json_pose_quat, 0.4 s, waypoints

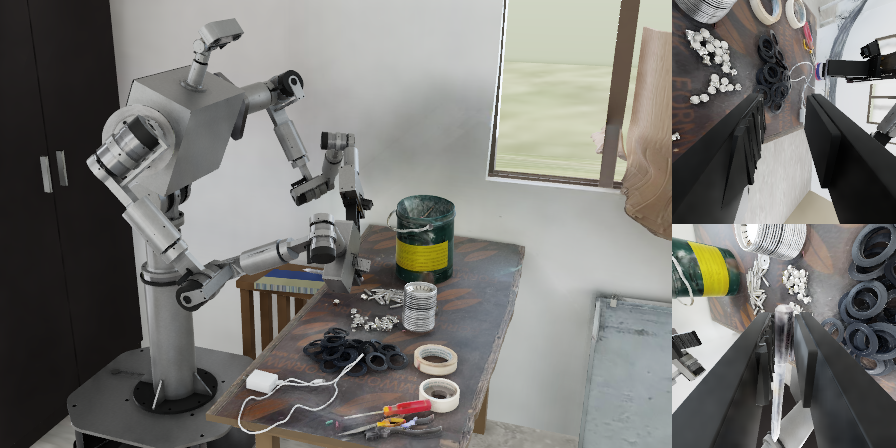R 450 -135 198, 1 70 -71, 5 -71 -70, 13. L 380 63 237, 28 -74 -61, 1 -64 77, 29. Camera 959 -1682 928, -32 88 -34, 94 34 0
{"right": {"position": [0.450, -0.135, 0.198], "rotation": [0.380, -0.925, -0.020, -0.014], "gripper": 0.013}, "left": {"position": [0.380, 0.063, 0.237], "rotation": [0.422, 0.895, 0.063, 0.126], "gripper": 0.029}}

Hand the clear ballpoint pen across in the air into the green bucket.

{"right": {"position": [0.443, -0.015, 0.207], "rotation": [0.413, -0.911, -0.005, -0.007], "gripper": 0.000}, "left": {"position": [0.381, 0.065, 0.236], "rotation": [0.420, 0.897, 0.064, 0.124]}}
